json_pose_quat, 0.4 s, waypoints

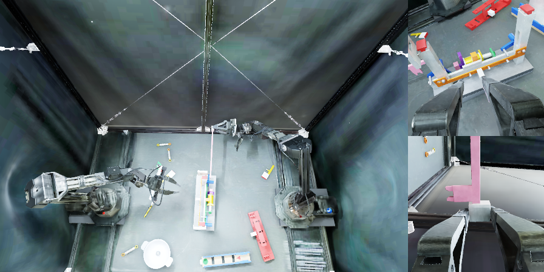R 376 -56 151, -8 100 -4, -9 3 100, 23. L 42 114 193, -17 -91 -38, -93 28 -25, 20. Camera -219 19 1244, 45 -2 -89, 1 -100 2
{"right": {"position": [0.376, -0.056, 0.151], "rotation": [0.002, -0.061, 0.719, 0.692], "gripper": 0.023}, "left": {"position": [0.042, 0.114, 0.193], "rotation": [0.378, 0.439, -0.705, 0.410], "gripper": 0.020}}

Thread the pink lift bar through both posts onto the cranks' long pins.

{"right": {"position": [0.379, -0.036, 0.166], "rotation": [0.003, -0.067, 0.710, 0.701], "gripper": 0.000}, "left": {"gripper": 0.019}}
